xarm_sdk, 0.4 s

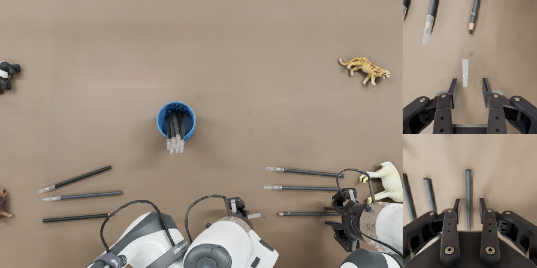R 345 -300 24, 0 18 -98, -100 1 0, 31. L 332 -100 24, 7 -29 -95, -98 -20 -1, 40. Camera 437 13 883, 12 -1 -99, -1 -100 1
right.set_servo_cartesian([344.9, -300.4, 24.0, -179.9, 10.1, -90.4])
right.set_gripper_position(305)
left.set_servo_cartesian([331.6, -99.9, 23.8, -179.4, -17.4, -78.6])
left.set_gripper_position(384)

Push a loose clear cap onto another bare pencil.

right.set_servo_cartesian([347.1, -298.7, 13.6, -180.0, 9.9, -90.3])
right.set_gripper_position(308)
left.set_servo_cartesian([340.7, -112.2, 13.8, -179.9, -18.0, -78.6])
left.set_gripper_position(390)
